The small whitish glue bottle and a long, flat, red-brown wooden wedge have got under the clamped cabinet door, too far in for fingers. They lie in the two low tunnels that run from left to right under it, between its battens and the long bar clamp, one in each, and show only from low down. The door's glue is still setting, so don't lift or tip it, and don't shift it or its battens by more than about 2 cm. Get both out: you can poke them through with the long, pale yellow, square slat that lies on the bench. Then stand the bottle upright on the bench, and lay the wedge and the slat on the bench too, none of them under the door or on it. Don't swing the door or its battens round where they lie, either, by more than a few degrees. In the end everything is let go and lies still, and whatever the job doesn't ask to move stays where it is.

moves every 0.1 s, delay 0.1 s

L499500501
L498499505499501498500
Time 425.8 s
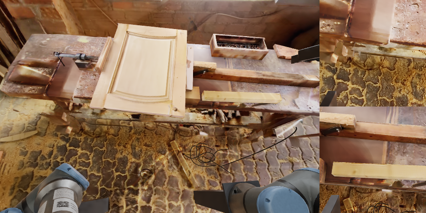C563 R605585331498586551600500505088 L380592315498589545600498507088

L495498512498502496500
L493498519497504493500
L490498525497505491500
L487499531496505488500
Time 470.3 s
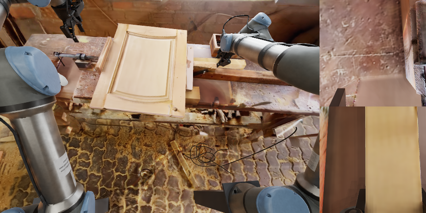C563 R589687419463593500503501600043 L402653427515599497483500401074

R496499501 L506510509499501497505
R500499501500500500515 L506511509499501497505
R501499500500500500515 L507511508500501497500
R501499500500500500515 L506512508
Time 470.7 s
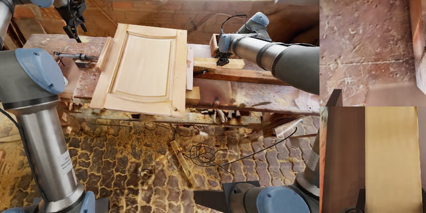C563 R588687419463593500503501600047 L404657430518598497482500402079

R500499500500500500511 L506512508500501498500
R506500500 L506513508
R512500500 L506513507499501497500
R517500500 L506513506
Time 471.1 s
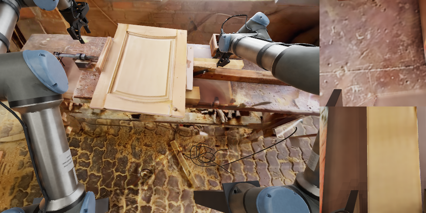C563 R589687419463593500503501600058 L406661433520598496481500402079

R516500500 L506513506
R516501500 L506514506499501498500
R516501500 L507514507
R517501500 L506514506
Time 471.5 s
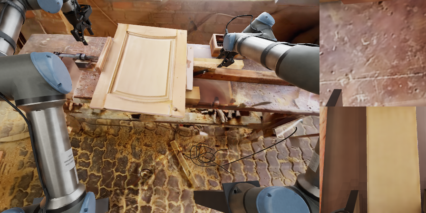C563 R595686419463593501503500600058 L408666436523597495480500402079

R515501500 L505512505500500499500
R515502500 L503507504
R515502500 L502503502
R516502500
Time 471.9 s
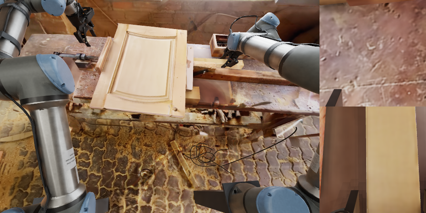C563 R601687418463593501503500600058 L409669437523597495480500402079

R516501500
R516501500
R515501500
R515502500
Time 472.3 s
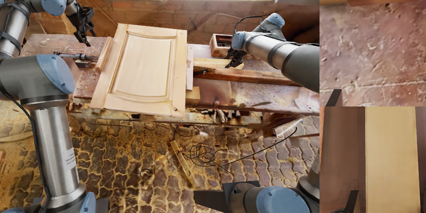C563 R607687418463593501503500600058 L410669437523597495480500402079

R515502499
R516501499
R515501500
R515501500
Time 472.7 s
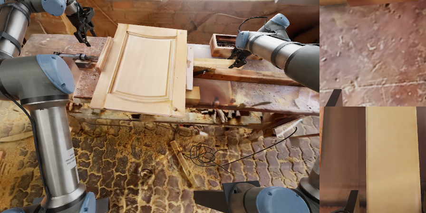C563 R613687418463593501503500600058 L410669437523597495480500402079

R516502500
R517501499
R517501500
R516501500
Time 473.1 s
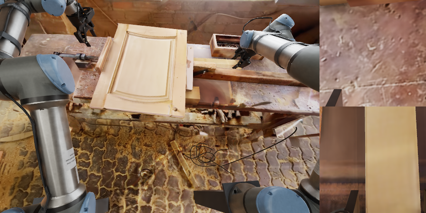C563 R619687418463593501503500600058 L410669437523597495480500402079

R515502500
R515502500
R515502500
R516502500
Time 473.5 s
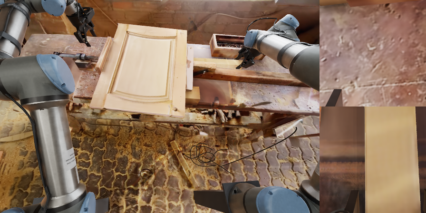C563 R624687418462593501503500600058 L410669437523597495480500402079

R516502499
R510501499
R504501500
R500501500500500500460
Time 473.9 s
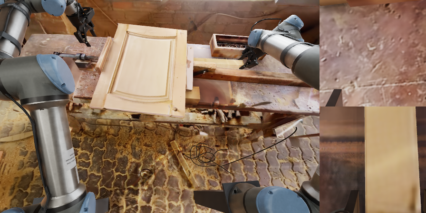C563 R628687418462593501503500600058 L410669437523597495480500402079

R500500500500500500460
R500500500500500500460
R500499500500500500460
R500498500500500500460
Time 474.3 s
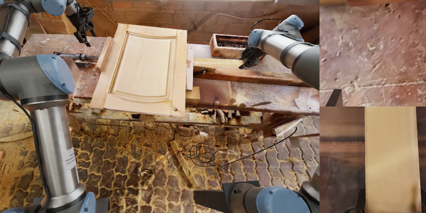C563 R628687418462593501503500600043 L410669437523597495480500402079

R500497500500500500460
R500497500
R500496500
R495494501
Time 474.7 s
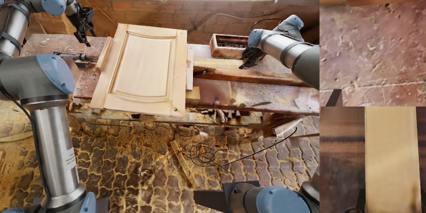C563 R628687418462593500503501600043 L410669437523597495480500402079

R490492501
R485494501
R484496501500499500490
R483497501
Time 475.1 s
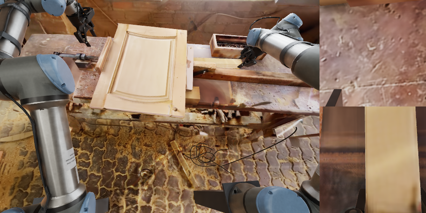C563 R624686418463593500503501600043 L410669437523597495480500402079

R483497501
R483498501501499500490
R483498501
R482498501
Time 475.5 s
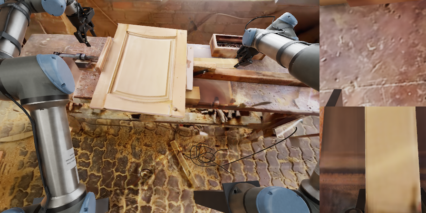C563 R618686418463593500501500600043 L410669437523597495480500402079

R484497501500499500490
R484498501
R484498501
R483498502
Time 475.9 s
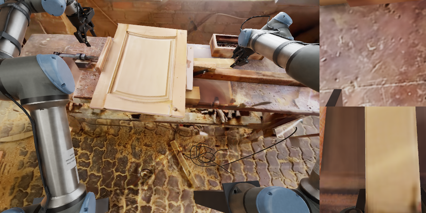C563 R612685418463593499500501600043 L410669437523597495480500402079

R484498501
R484498501
R483498501
R483498502
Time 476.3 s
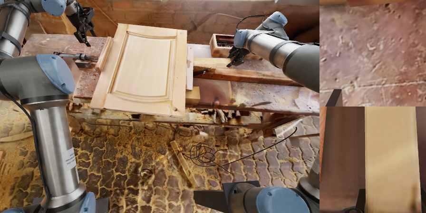C563 R607686419463593499500501600043 L410669437523597495480500402079

R482498502
R483498501501499500490
R482498501
R483498501
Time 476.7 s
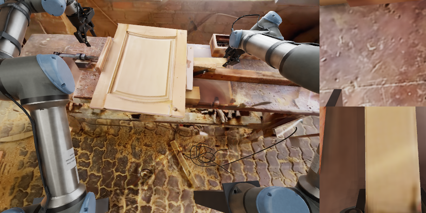C563 R601686419463593500500500600043 L410669437523597495480500402079

R485498502
R485498501
R484498501
R483498501
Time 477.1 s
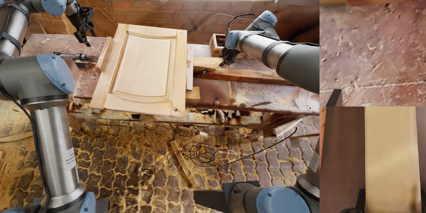C563 R595686420463593500500500600043 L410669437523597495480500402079

R484498502
R484498502
R484498502
R483498501
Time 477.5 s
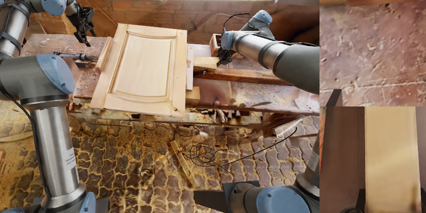C563 R590685420463593500500500600043 L410669437523597495480500402079

R484498501
R484498501
R484498502
R483498502
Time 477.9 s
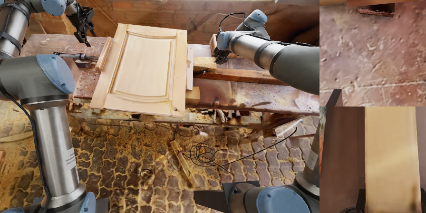C563 R584685421463593500500500600043 L410669437523597495480500402079

R484499502
R484499501
R485499501500499500490
R485500501
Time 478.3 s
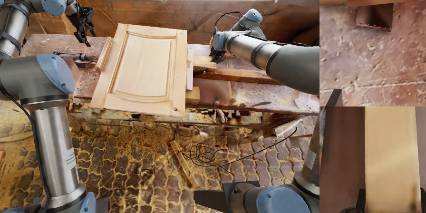C563 R579685421463593500499500600043 L410669437523597495480500402079

R487500501
R487500501
R489500502
R490500502
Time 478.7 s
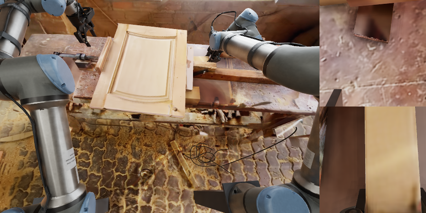C563 R574685421463593499499500600043 L410669437523597495480500402079

R491500502
R492500501
R493500501
R493500501
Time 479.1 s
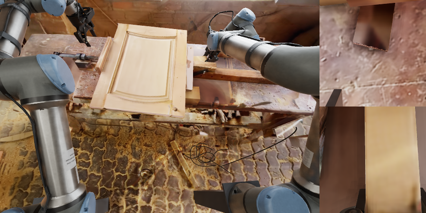C563 R572685422463593499499500600043 L410669437523597495480500402079

R493500501
R494500501
R495500501
R495500501
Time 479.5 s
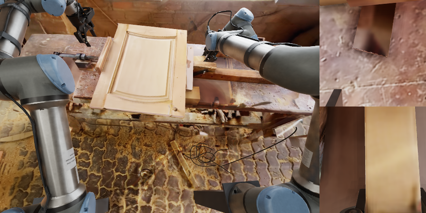C563 R570685422463593499499500600043 L410669437523597495480500402079

R495500501
R495500501
R496500501
R496500501
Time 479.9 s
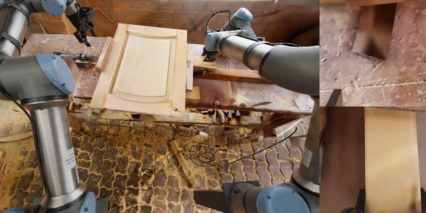C563 R569685422463593499499500600043 L410669437523597495480500402079

R496500501
R496500501
R496500501
R496500502
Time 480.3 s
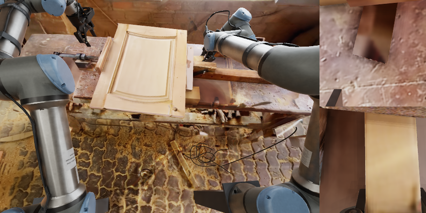C563 R568685422463593499499500600043 L410669437523597495480500402079

R496500502
R496500501
R496500500
R496500500
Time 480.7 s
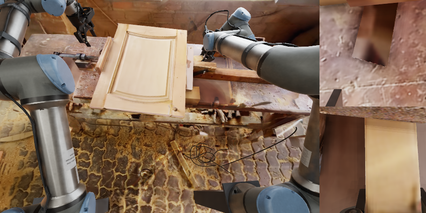C563 R567685422463593499499500600043 L410669437523597495480500402079

R498500500
hold
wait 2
R505500500 L504504500500502501491
R511500499 L508507500500504502491
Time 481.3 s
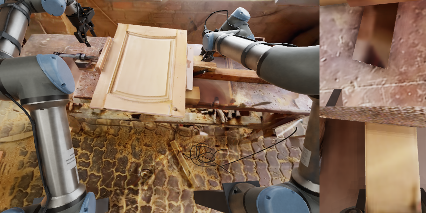C563 R566685422463593499499500600043 L410669437523597495480500402079

R516500499 L511510501501506502491
R517500499 L511510501501506502500
R516498499 L511510501501506502500
R517498499 L512510501501505503500
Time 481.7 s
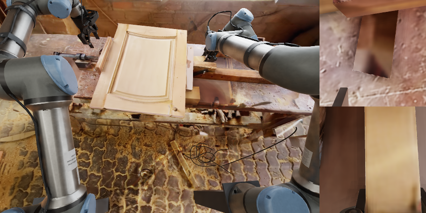C563 R572685422463593499499500600043 L414673437520598494472500404070

R517498499 L512511501501505503500
R517498499500501501490 L512511501501505503500
R516498499 L511510501501506503500
R516498499 L511511501500506502500
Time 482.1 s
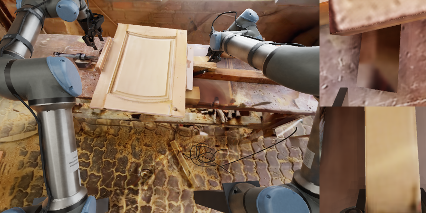C563 R578686421462593499499500600043 L418677437516599495466500406070

R516498499 L510511500500505502500
R517497499 L509512500500504502500
R517497499500501500490 L507513500501503502500
R517498499 L506512501
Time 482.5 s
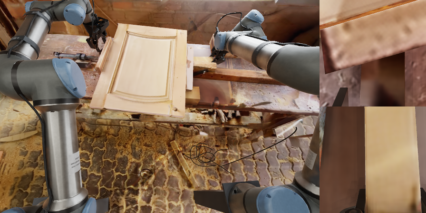C563 R583686421462593499500501600043 L421681438513599494461500408070

R516497499 L504515500
R517498499 L503515499
R517498499 L502516499
R517498499500501500490 L502516499
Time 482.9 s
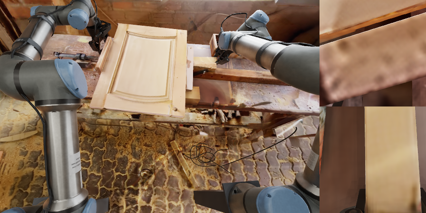C563 R589685420462593500500500600043 L422686437513599494460500408070

R516498499 L502510500
R516498499 L501504500
R517498499 L501500500500500500460
R517497500 L500499500500500500460
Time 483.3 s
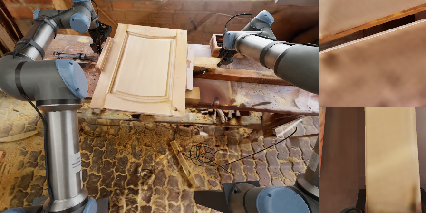C563 R595686420462593500501501600043 L423689437513599494460500408070

R517497500500501500490 L500499500500500500460
R517498500 L500498500500500500460
R517499500 L500497500500500500460
R517498500 L500496500500500500460
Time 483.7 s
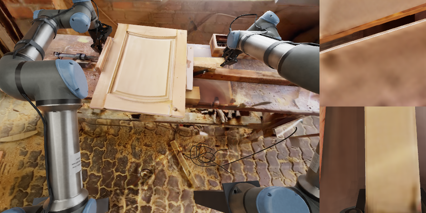C563 R600685419462593500502501600043 L423689437513599494460500408047

R516499500 L500496500500500500460
R517500499500501500490 L500496501
R517500499 L495495503
R517500499 L490495505
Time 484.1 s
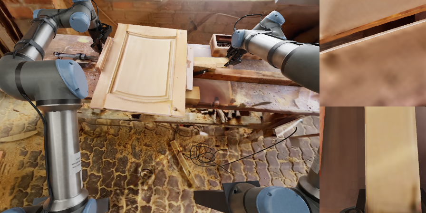C563 R606685419462593501503500600043 L423688437513599494460500408047

R517500499 L485497504
R517500500 L484498504500498500490
R517500499500501500490 L484499503500496500490
R517500499 L484500503500496500490
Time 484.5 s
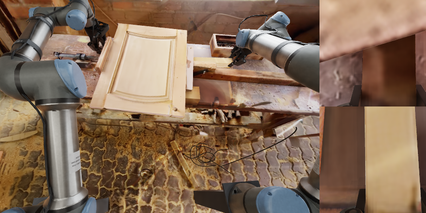C563 R612685419462593501503501600043 L417687439513599494462500408047

R517500499 L484499502500496500490
R517500499 L485499502500496500490
R517500500 L484499502500496500490
R517500500500501500490 L484499502501496500490
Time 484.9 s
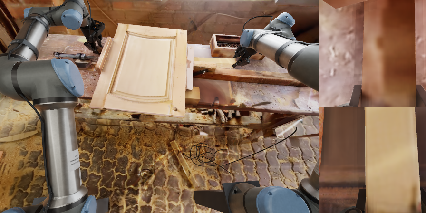C563 R617685418462593501503500600043 L412687440513599495467499406047

R517500499 L484500502500496500490
R517500499 L485499501500496500490
R517500499 L484497502500497500490
R517500500 L484500500500497500490
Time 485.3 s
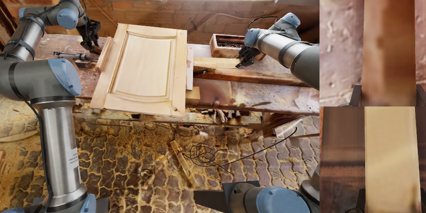C563 R623685418462593501504500600043 L406687440513599495471499404047

R517500499 L484498501501497500490
R517500499 L484498501501497501490
R517500499500501500490 L484497501
R517500499 L484496501501497501490
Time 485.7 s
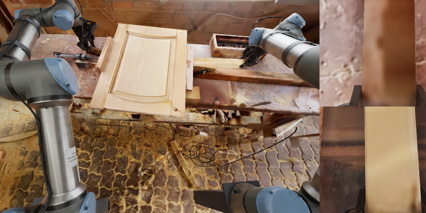C563 R629685417462593501504500600043 L401688440513599496474499403047

R517500499 L483496501
R517500499 L483497500500497500490
R517500500 L483496500500498501490
R517500500 L484498499500497501490
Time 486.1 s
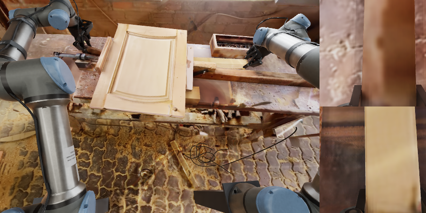C563 R635685417462593502505500600043 L395687440512599497477500403047

R517500499 L484500499
R517500499 L484498500501497500490
R517500499 L484496500
R517501499 L484497500501497501490
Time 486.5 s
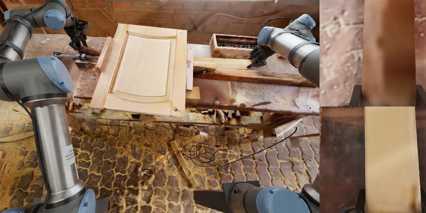C563 R640685417462593502505500600043 L390688440512599497480499402047

R517501499 L484496500
R517500499 L484496500501497501490
R517500499 L483496499
R517500499 L483497499500497501490
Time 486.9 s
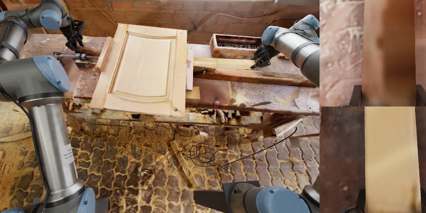C563 R646685416462593502505500600043 L384688439511599498483500401047

R518501499 L483497500
R518500499 L484497500500497501490
R517500499 L484500499
R517500499500501500490 L484500499501497501490
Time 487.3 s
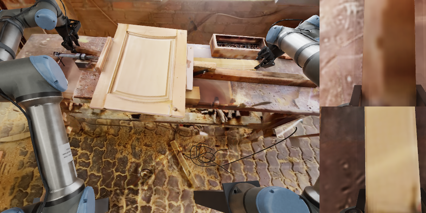C563 R652685416462593502505500600043 L379687439510599498486499401047

R517500499 L484498500
R517500499 L484498499501497501490
R517501499 L483497500
R517501499 L483498500500497501490
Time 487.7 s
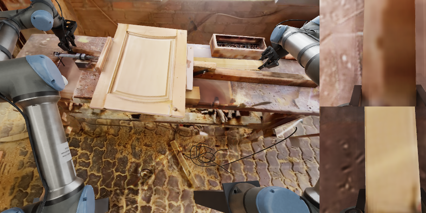C563 R658685416462593502506500600043 L373688439509600499489500401047

R517503499 L484499501
R516504499 L485503500
R511504499 L490503500
R505501499 L494501500
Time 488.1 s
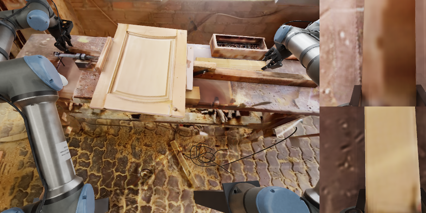C563 R663686415462593502506500600043 L368688439509600499490500400047

R502500500500500500514 L498500500500500500523
R501500500500500500514 L499500500500500500523
R501500500500500500514 L500500500500500500524
R501500500500500500510 L500500500500500500518
